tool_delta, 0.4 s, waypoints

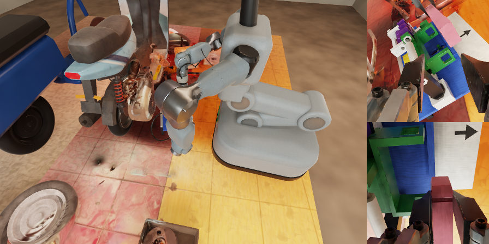R -2 901 940, 3 96 -29, 100 0 9, 18. L -5 836 741, 1 42 91, 85 47 -22, 33. Camera 1126, 0 76 65, 100 0 0

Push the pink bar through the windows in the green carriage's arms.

R502499500500500501482 L510513507506490446501
